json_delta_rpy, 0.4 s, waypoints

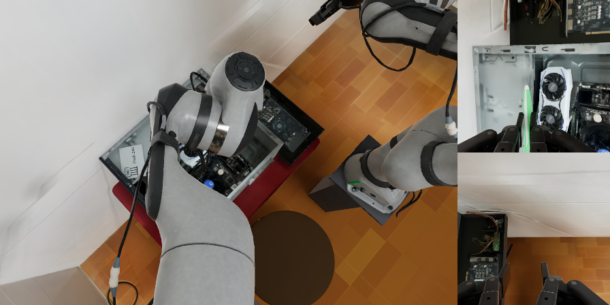R 433 -455 332, 38 0 -93, 0 -100 0, 42. L 472 -69 257, 31 -1 -95, -95 0 -31, 10. Camera 211 123 997, 18 -18 -97, -71 -70 0

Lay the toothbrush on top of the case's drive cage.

{"right": {"position": {"x": -0.1, "y": 0.1, "z": -0.1}, "rotation": {"roll": 0.1, "pitch": 0.1, "yaw": 0.0}}, "left": {"position": {"x": 65.6, "y": -6.5, "z": -32.2}, "rotation": {"roll": 0.5, "pitch": -0.2, "yaw": -0.6}, "grip": 0.00}}
